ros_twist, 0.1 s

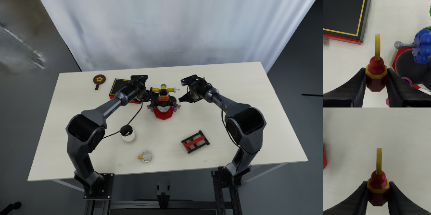R 381 -182 136, 38 -7 -92, 21 -96 16, 21. L 384 79 157, 43 -2 -90, -4 -100 1, 22. Camera -161 4 934, 53 -2 -85, -5 -100 -1

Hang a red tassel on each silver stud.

right_twist: {linear: {x: -0.006, y: 0.021, z: 0.012}, angular: {x: 0.11, y: -0.01, z: -0.25}}
right_gripper: {position: 0.008}
left_twist: {linear: {x: 0.003, y: 0.000, z: -0.008}, angular: {x: 0.00, y: 0.00, z: 0.00}}
left_gripper: {position: 0.008}
